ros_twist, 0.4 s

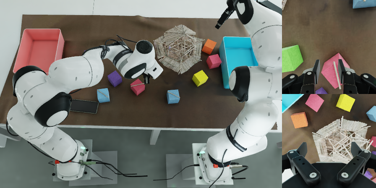R 595 -383 338, -10 22 -97, -79 58 21, 88. L 385 -17 127, 10 -7 -99, -99 -5 -9, 36. Camera -175 9 1197, 39 0 -92, 3 -100 1

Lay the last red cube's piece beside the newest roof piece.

right_twist: {linear: {x: 0.000, y: 0.000, z: 0.000}, angular: {x: 0.00, y: 0.00, z: 0.00}}
right_gripper: {position: 0.088}
left_twist: {linear: {x: -0.023, y: 0.058, z: -0.046}, angular: {x: 0.10, y: 0.17, z: 0.29}}
left_gripper: {position: 0.036}
